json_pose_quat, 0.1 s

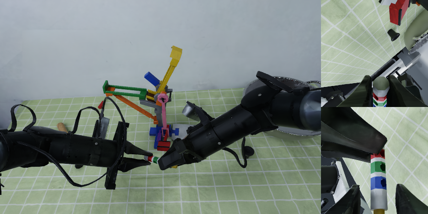R 241 20 151, -13 80 -58, 46 -47 -75, 29. L 262 76 138, 17 -83 -53, 75 -24 62, 13. Camera 13 14 547, 71 4 -70, 0 -100 -7
{"right": {"position": [0.241, 0.020, 0.151], "rotation": [0.453, -0.856, -0.243, -0.053], "gripper": 0.029}, "left": {"position": [0.262, 0.076, 0.138], "rotation": [0.465, 0.777, 0.404, -0.130], "gripper": 0.013}}

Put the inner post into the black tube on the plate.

{"right": {"rotation": [0.413, -0.863, -0.279, -0.076], "gripper": 0.030}, "left": {"position": [0.260, 0.076, 0.137], "rotation": [0.463, 0.778, 0.404, -0.131], "gripper": 0.000}}
